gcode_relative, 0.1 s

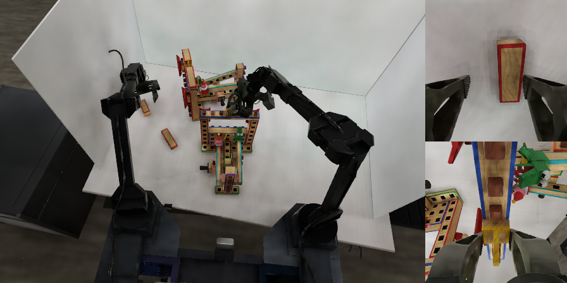R 372 4 239, -3 47 -88, -100 -4 1, 30. L 538 387 46, -1 -1 -100, -44 90 0, 61. Camera -197 31 996, 50 3 -87, 7 -100 1

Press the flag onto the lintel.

T1 G91 G1 X0.7 Y-0.5 Z0.0 A0.0 B0.0 C0.0 S0.0
T2 G91 G1 X0.5 Y0.6 Z-1.6 A0.0 B-0.3 C0.0 S61.0
